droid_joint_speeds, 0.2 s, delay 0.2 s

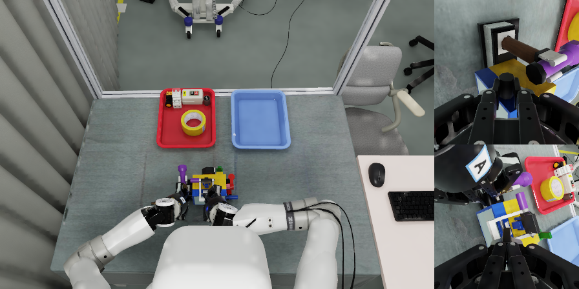R joints -67 -19 94 -111 58 24 67, 398 12 206, 61 29 -74, 79 -28 54, 0. L joints -35 28 -57 -101 95 29 57, 430 84 128, 57 -24 -79, 81 2 58, 19. Camera -14 -23 1292, 49 0 -87, 1 -100 0

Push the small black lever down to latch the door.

[0.38, 0.13, -0.19, 0.24, 0.20, 0.69, -0.08, 1.00, 0.00, 0.00, 0.00, 0.00, 0.00, 0.00, 0.00, 0.82]
